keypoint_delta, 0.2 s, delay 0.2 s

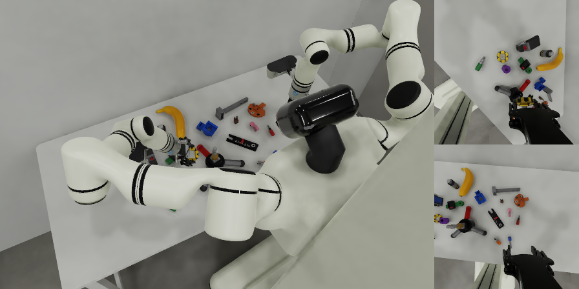R 246 848 666, -3 100 5, 87 0 50, 61. L -86 870 544, 33 88 34, -9 -33 94, 49. Camera 1035, 0 83 56, 100 0 0

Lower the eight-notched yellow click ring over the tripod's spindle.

L518507510527497470533463552
